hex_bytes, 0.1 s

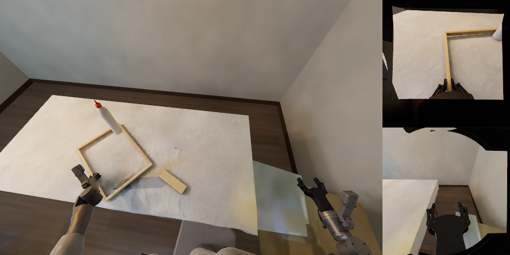R 540 726 180, -1 26 97, 100 4 0, 72. L -603 919 257, -53 63 56, 73 1 68, 12. Camera 942, -1 84 55, 100 1 0

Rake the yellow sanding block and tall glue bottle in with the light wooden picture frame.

8008008008008008000007D47737CA81380A7E3FFF
